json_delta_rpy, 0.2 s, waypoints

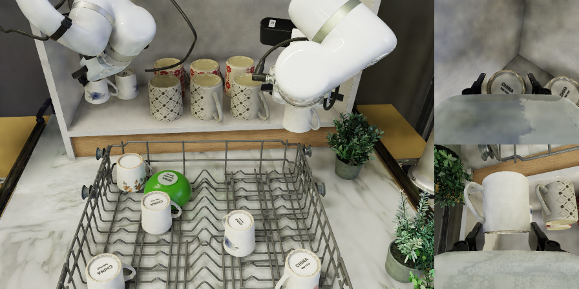R 39 -187 226, 77 -28 -57, 34 94 0, 58. L 268 278 174, 59 49 -64, 64 -77 0, 54. Camera -619 48 601, 80 -8 -59, -9 -100 1

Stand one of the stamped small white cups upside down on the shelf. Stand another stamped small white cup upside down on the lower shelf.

{"right": {"position": {"x": 32.5, "y": -3.6, "z": -4.2}, "rotation": {"roll": 0.5, "pitch": -0.9, "yaw": -1.5}, "grip": 0.45}, "left": {"position": {"x": 0.2, "y": 0.2, "z": 0.0}, "grip": 0.45}}
